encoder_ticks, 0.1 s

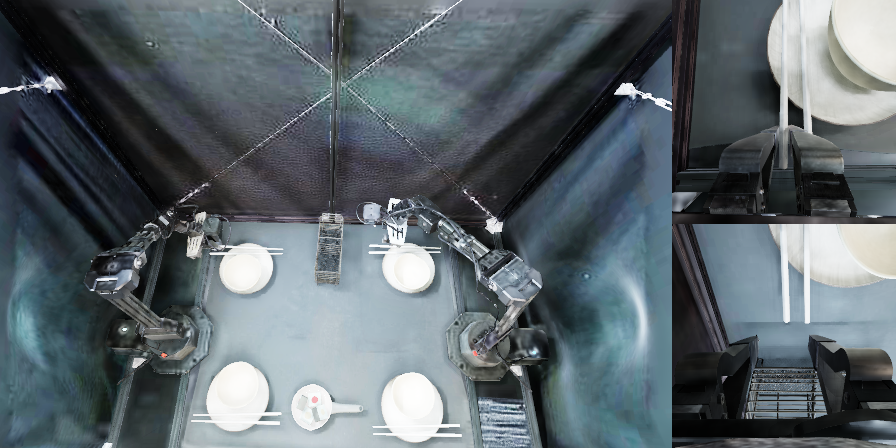R joints -54 10 7 16 62 -57, 324 -168 129, 2 29 -96, -100 5 -1, 40. L joints 95 6 38 -37 55 118, 303 382 44, 0 -51 -86, -100 1 0, 5. Camera -206 5 1248, 45 -1 -89, 2 -100 2
1433,2165,2124,2225,2753,1400,40,3134,2112,2477,1626,2672,3394,5

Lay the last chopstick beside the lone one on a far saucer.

1435,2172,2125,2240,2753,1403,40,3138,2120,2497,1610,2668,3407,18
